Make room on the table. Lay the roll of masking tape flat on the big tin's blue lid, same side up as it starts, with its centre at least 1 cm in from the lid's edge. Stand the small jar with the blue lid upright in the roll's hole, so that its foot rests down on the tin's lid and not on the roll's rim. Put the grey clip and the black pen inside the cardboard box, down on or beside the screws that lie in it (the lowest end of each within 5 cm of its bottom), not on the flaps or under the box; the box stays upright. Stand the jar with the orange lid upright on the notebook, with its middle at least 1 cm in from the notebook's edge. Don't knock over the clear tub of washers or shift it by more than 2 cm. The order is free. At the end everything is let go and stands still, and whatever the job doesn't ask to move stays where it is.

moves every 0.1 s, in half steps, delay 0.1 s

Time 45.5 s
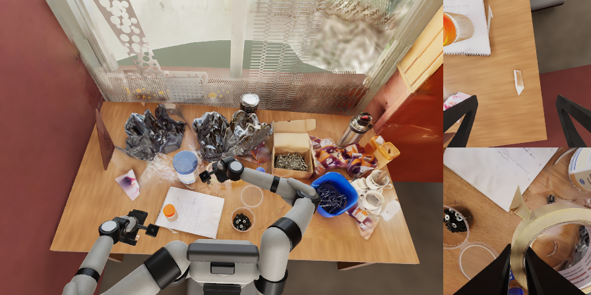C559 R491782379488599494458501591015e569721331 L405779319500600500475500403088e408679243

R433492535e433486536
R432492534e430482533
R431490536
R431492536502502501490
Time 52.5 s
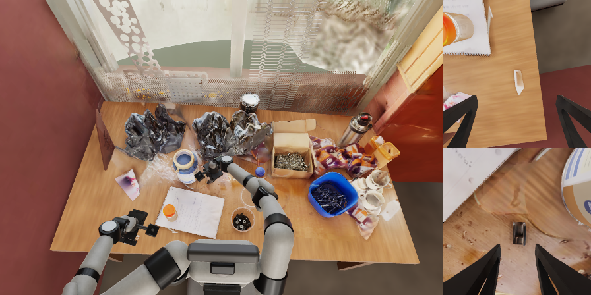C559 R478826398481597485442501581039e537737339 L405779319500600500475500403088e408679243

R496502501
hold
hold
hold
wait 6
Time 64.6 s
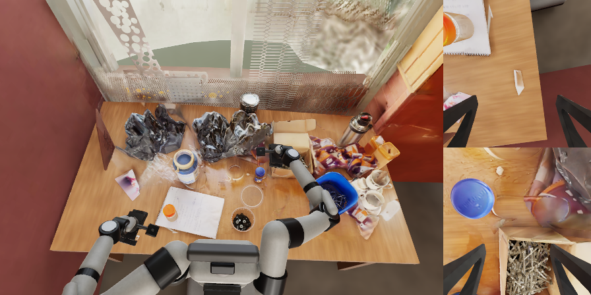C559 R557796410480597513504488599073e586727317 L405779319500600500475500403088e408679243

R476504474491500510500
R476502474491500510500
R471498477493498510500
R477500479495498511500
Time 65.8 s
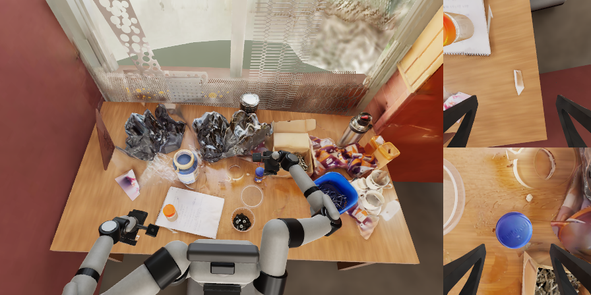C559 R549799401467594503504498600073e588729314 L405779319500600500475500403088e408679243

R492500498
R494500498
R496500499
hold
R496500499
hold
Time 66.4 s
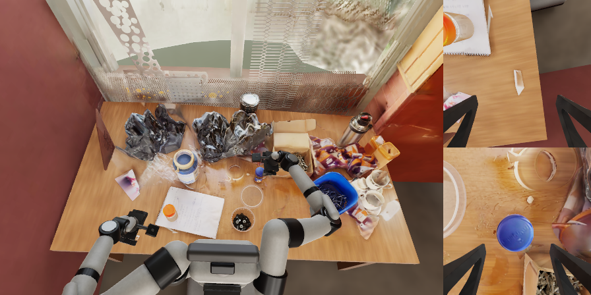C559 R549799401466594502504499600073e588730314 L405779319500600500475500403088e408679243

hold
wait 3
R494514498
R488526497
R487536496
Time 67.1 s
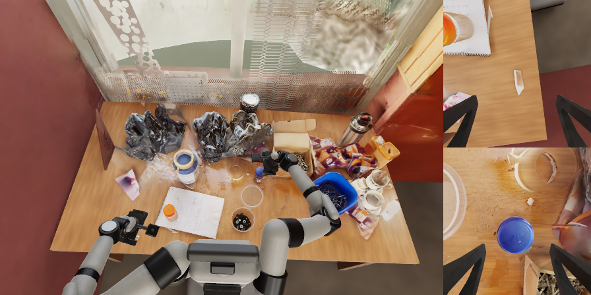C559 R547800401465594502504499600073e587731314 L405779319500600500475500403088e408679243

R488540497
R488538497
R488534499
R494520500500498500464
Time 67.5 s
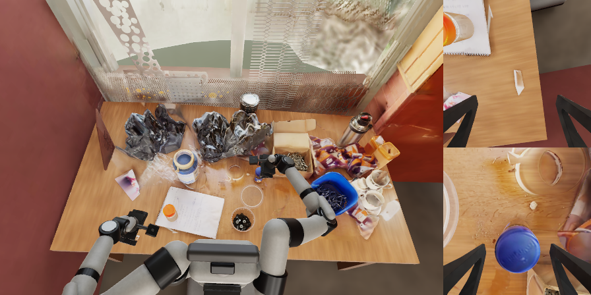C559 R545806400465594502505500600073e586734315 L405779319500600500475500403088e408679243

R498510501500498500464
R502502501501498498478
R502502501501500498488
R502502501501500498488
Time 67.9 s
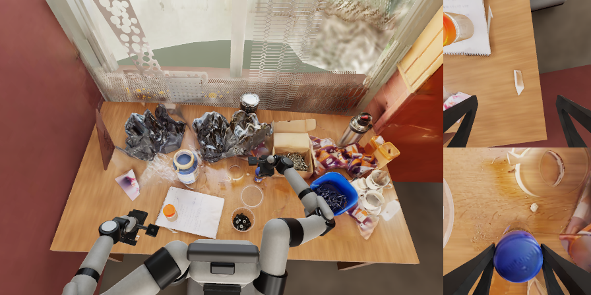C559 R544808401465593502504500600050e585735315 L405779319500600500475500403088e408679243

R502500501501498498488
R502486501
R502470499
R500450500
R504432507
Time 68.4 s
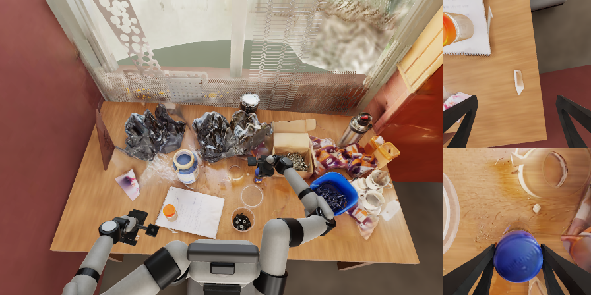C559 R544807399465594500503501600050e585734315 L405779319500600500475500403088e408679243

R503450509e510486495
R504474507e506500495
R503492503
hold
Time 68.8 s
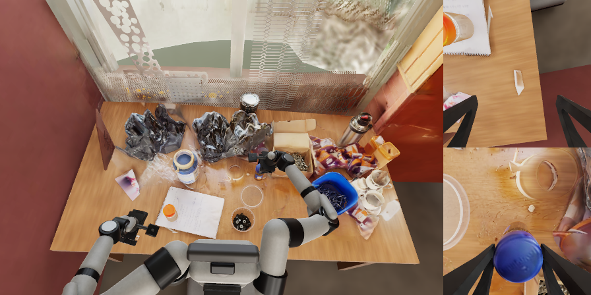C559 R544799400465594501503500600050e587731315 L405779319500600500475500403088e408679243

R501494502
R503490505
R503490505
R503492505
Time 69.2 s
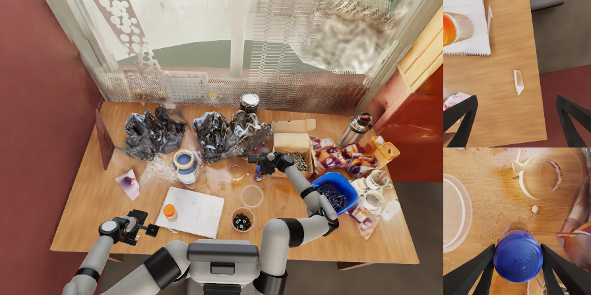C559 R543800399465594500503501600050e587732315 L405779319500600500475500403088e408679243

R501494504
R499498502
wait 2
R494480500
R485460502500502500490
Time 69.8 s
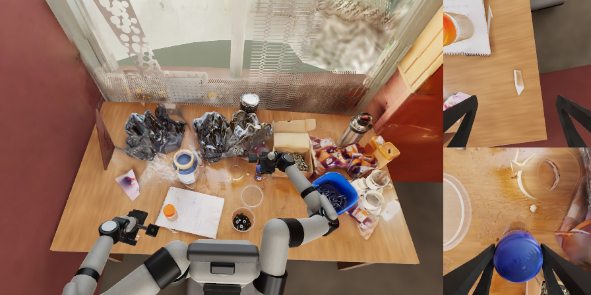C559 R544799400465594500504501600050e587731315 L405779319500600500475500403088e408679243

R469444505
R457446506502502501490
R447456503499502502490
R437462500498502501490
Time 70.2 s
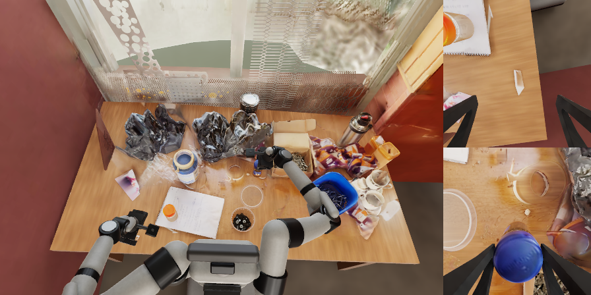C559 R538787402466594503507499600050e586728317 L405779319500600500475500403088e408679243

R431466500
R430464504499500502490
R429464506
R430466504502500501490
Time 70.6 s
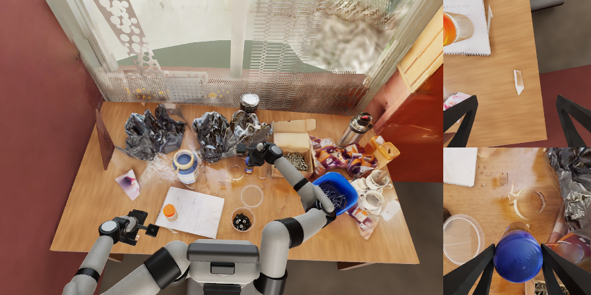C559 R527781403465594503509500600050e583726321 L405779319500600500475500403088e408679243

R430470504500500500490
R429470506500502500490
R429472506
R431472507
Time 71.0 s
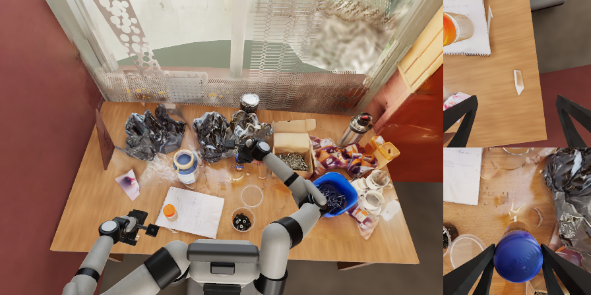C559 R514774404465594504511500599050e577725327 L405779319500600500475500403088e408679243

R432474505500500500490
R432474505500502500490
R430474504
R427476506501502498490
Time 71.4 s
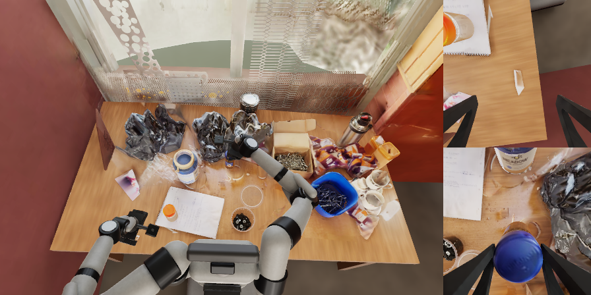C559 R502768405465594504513500599050e569723333 L405779319500600500475500403088e408679243

R427476506
R428476504
R430474504500500500490
R430478504500502500490
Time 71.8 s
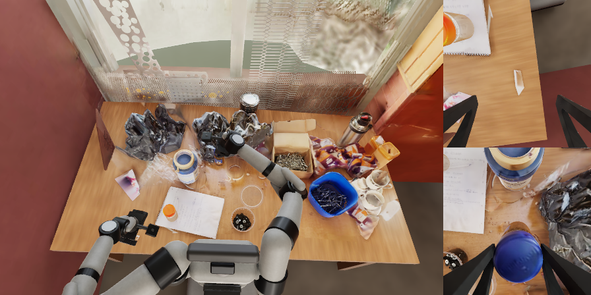C559 R487762407465594505515500599050e557720339 L405779319500600500475500403088e408679243

R426478503
R426480503501500498490
R425478505501502498490
R426480503
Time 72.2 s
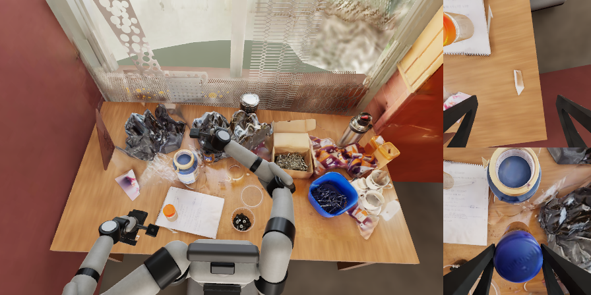C559 R474757409466594506518500598050e545717342 L405779319500600500475500403088e408679243

R424482503502500501490
R426482503
R425486505501502498490e426472503
R429484508
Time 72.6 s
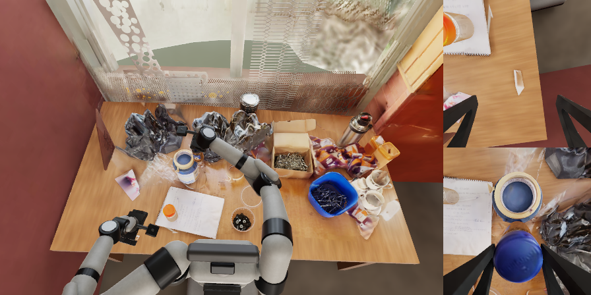C559 R463755409466594505519501598050e534713344 L405779319500600500475500403088e408679243

R449486504
R452494498501498502490
R461502505
R463506506502502499490
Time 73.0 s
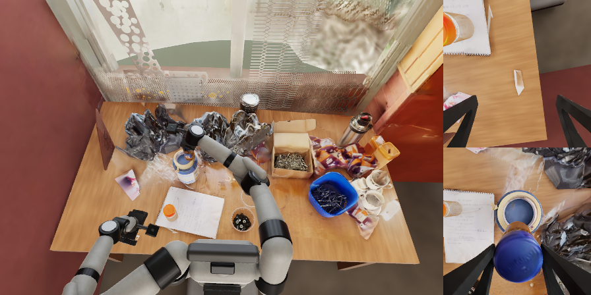C559 R453753410466594506520501598050e523710344 L405779319500600500475500403088e408679243

R462502501
R470504502
R480508503
R489514503
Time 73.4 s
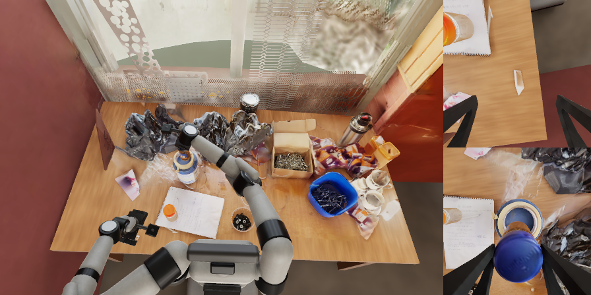C559 R447754411466594506521501598050e517709343 L405779319500600500475500403088e408679243

R489518501
R487518500
R487516500502500501490
R491512502
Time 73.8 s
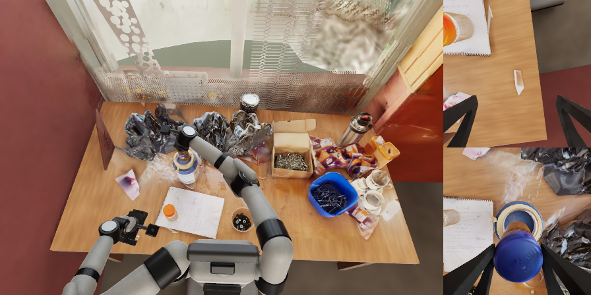C559 R446757411467594507521500598050e515709342 L405779319500600500475500403088e408679243

R494508500
R496504501
R496504501
R498504501
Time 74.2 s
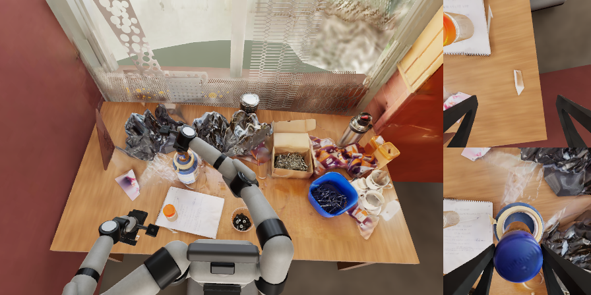C559 R445757411466594507521500598050e515710342 L405779319500600500475500403088e408679243

R498504501
hold
hold
hold
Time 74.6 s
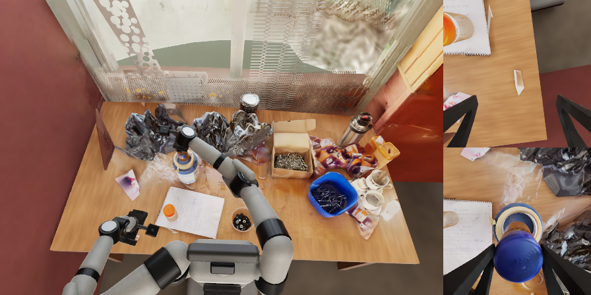C559 R445757411466594508521500598050e514710342 L405779319500600500475500403088e408679243

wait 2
R499512504
R498524508
R497530503
R498528499
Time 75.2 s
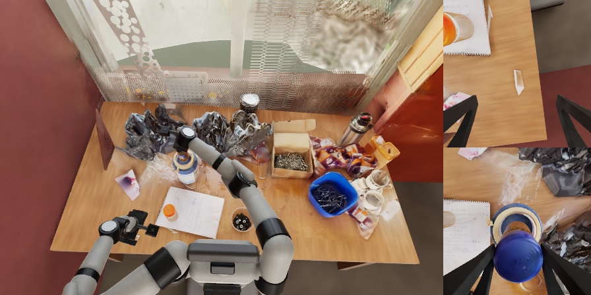C559 R445761412467594508521499598050e513711342 L405779319500600500475500403088e408679243

R498518499
R500516500
R498514499
R499516498
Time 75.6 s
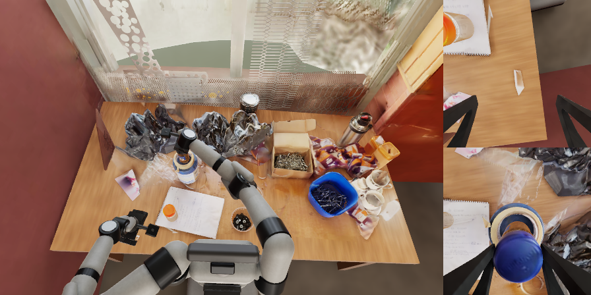C559 R445764413466594508521500598050e513713342 L405779319500600500475500403088e408679243

R499514498
R501514498
R500514500
R500512500
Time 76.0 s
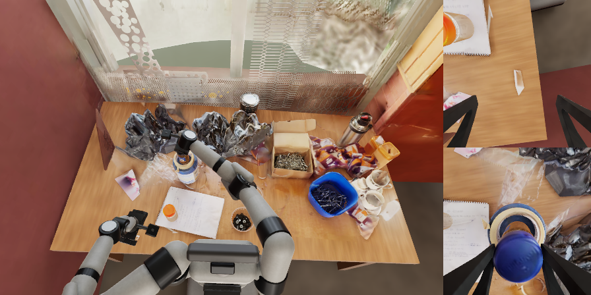C559 R444767412466594508521500598050e513715342 L405779319500600500475500403088e408679243

R501508498
R502508499
R502508499
R502508499
R503508497
R503508497
R502508499
R503506497
R503506497
R502506499
R502506499
R504506499
R502506499498502499526
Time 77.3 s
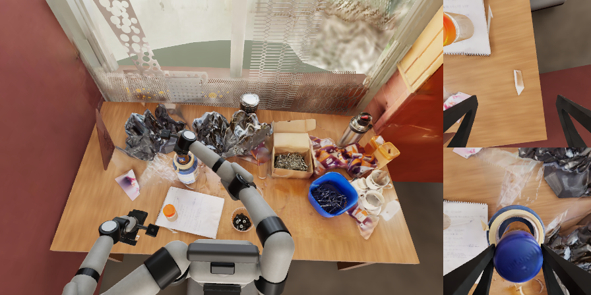C559 R444767413466594509521499598050e513715342 L405779319500600500475500403088e408679243

R501504498498502499526
R502502499498500499519
R498492501
R498494501
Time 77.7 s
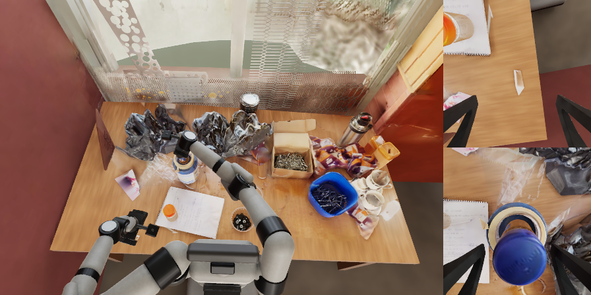C559 R445769412466594507522500598074e513715342 L405779319500600500475500403088e408679243

R498494499
R498494499
R504482499
R511470497
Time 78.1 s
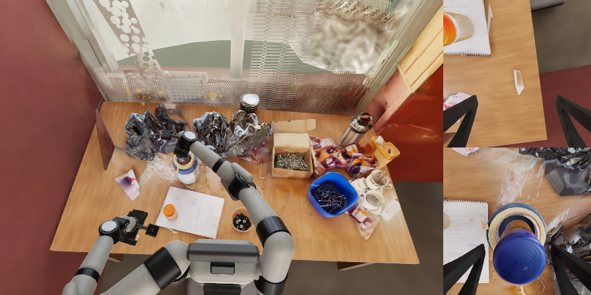C559 R444768412466594507521500598074e513715342 L405779319500600500475500403088e408679243

R520454496
R530450496
R540454491501502498515
R546460485501502498515
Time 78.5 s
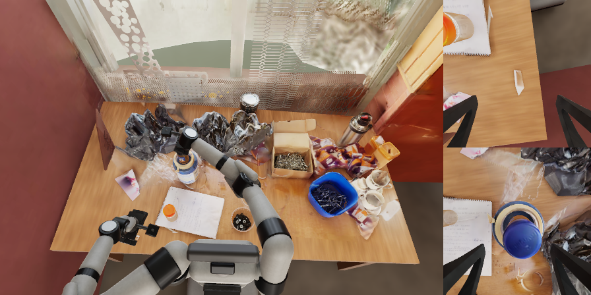C559 R447758411466594508520500598077e518712343 L405779319500600500475500403088e408679243

R547474481498502499509
R546486485
R540494485
R526498489
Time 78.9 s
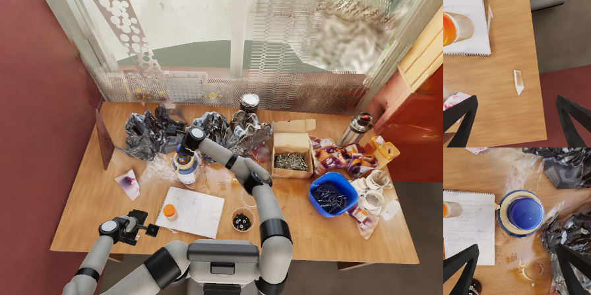C559 R454752407466594508521499598089e528712344 L405779319500600500475500403088e408679243

R521498492
R518496489
R517496491
R519498493
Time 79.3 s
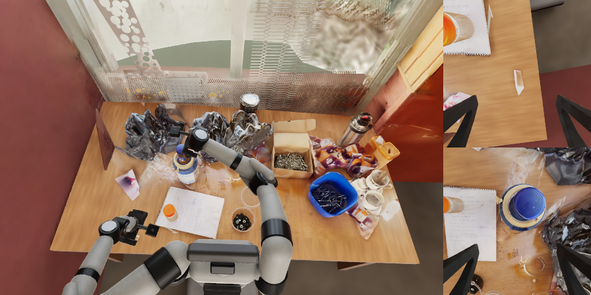C559 R458751405466594508521499598089e532712344 L405779319500600500475500403088e408679243

R517498492
R517498492
R515498492
R511500493
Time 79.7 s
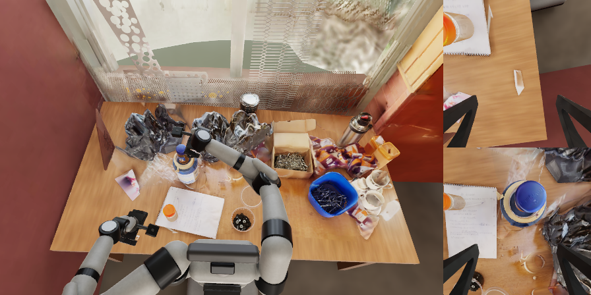C559 R460750404466594508521499598089e535712344 L405779319500600500475500403088e408679243

R507502496
R505504497
R503504497
R503502497
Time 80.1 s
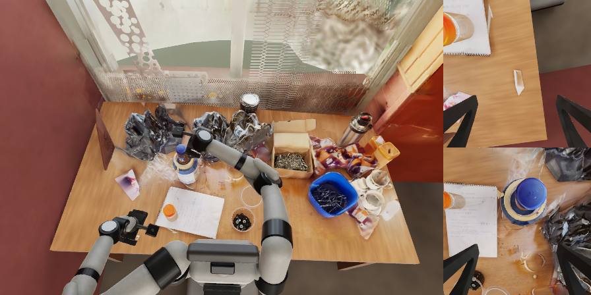C559 R461750403466594508521499598089e536712344 L405779319500600500475500403088e408679243

R502502499
hold
hold
hold
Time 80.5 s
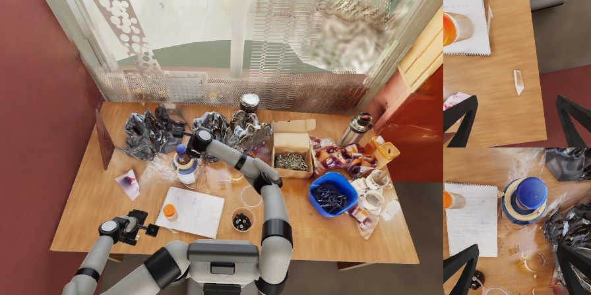C559 R461750403466594508521500598089e536712344 L405779319500600500475500403088e408679243

hold
hold
hold
hold
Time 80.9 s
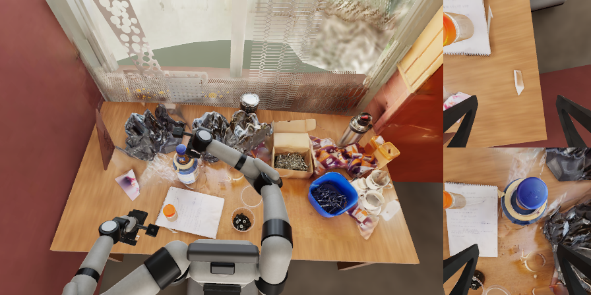C559 R461750403466594508521500598089e536712344 L405779319500600500475500403088e408679243

hold
hold
hold
hold
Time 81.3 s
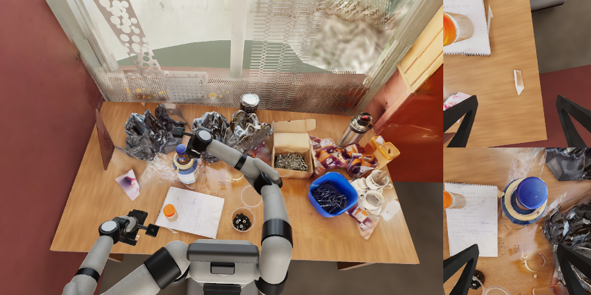C559 R461750403466594508521500598089e536712344 L405779319500600500475500403088e408679243

done
